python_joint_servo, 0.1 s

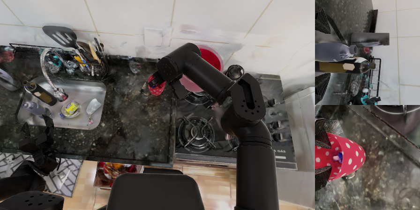R joints -89 -8 93 -55 84 -63 9, 573 13 217, 24 22 -95, -68 73 0, 36. L joints -18 75 -96 -88 66 -73 62, 339 585 181, 81 56 -17, 57 -82 0, 76. Camera 153 8 1036, 34 -2 -94, 7 -100 4
right.servo_j([-1.547, -0.138, 1.615, -0.954, 1.462, -1.104, 0.158])
right.gripper.move(0.036)
left.servo_j([-0.321, 1.308, -1.675, -1.534, 1.160, -1.271, 1.090])
left.gripper.move(0.076)

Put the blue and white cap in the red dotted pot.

right.servo_j([-1.558, -0.168, 1.598, -0.999, 1.428, -1.125, 0.200])
right.gripper.move(0.043)
left.servo_j([-0.298, 1.311, -1.652, -1.534, 1.160, -1.269, 1.084])
